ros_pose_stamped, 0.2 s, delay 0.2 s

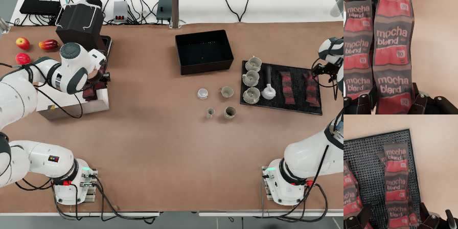R 476 -786 126, 0 -2 -100, -32 -95 2, 81. L 404 387 218, 23 2 -97, 14 -99 1, 57. Camera -191 18 1187, 40 1 -92, 0 -100 -1
right_pose: {position: {x: 0.4765, y: -0.7858, z: 0.1263}, orientation: {x: 0.987, y: -0.162, z: 0.002, w: 0.008}}
right_gripper: {position: 0.0808}
left_pose: {position: {x: 0.4038, y: 0.3865, z: 0.2178}, orientation: {x: -0.991, y: -0.073, z: -0.114, w: 0.003}}
left_gripper: {position: 0.0569}

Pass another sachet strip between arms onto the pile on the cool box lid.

right_pose: {position: {x: 0.4866, y: -0.7929, z: 0.1202}, orientation: {x: 0.987, y: -0.163, z: -0.003, w: 0.003}}
right_gripper: {position: 0.0809}
left_pose: {position: {x: 0.3986, y: 0.3925, z: 0.2271}, orientation: {x: -0.990, y: -0.078, z: -0.117, w: 0.008}}
left_gripper: {position: 0.0173}
